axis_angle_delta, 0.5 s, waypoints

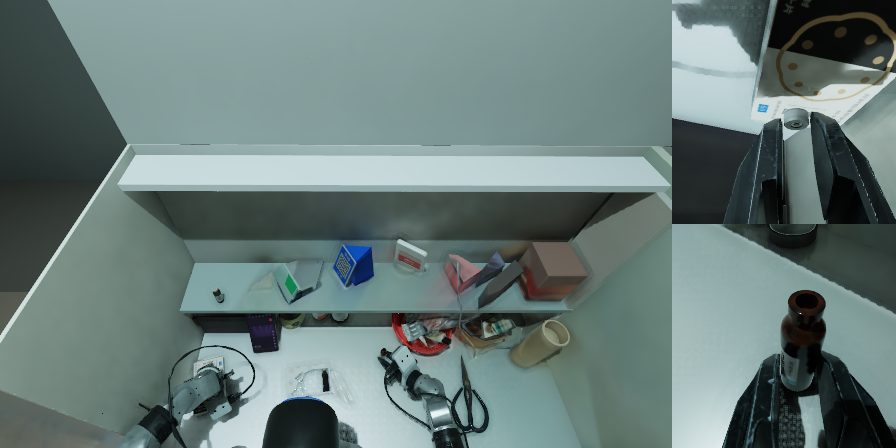R 292 -182 23, 68 60 -42, 66 -75 -1, 17. L 238 281 56, 41 24 -88, -48 87 1, 13. Camera -44 -37 990, 65 -1 -76, -1 -100 1

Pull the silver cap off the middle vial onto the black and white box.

right position: 0.0 0.0 0.0; rotation: 0.60 0.42 -0.68 0.1; gripper: 0.3
left position: -0.3 -0.2 -0.9; rotation: 0.07 1.00 0.04 1.0; gripper: 0.0
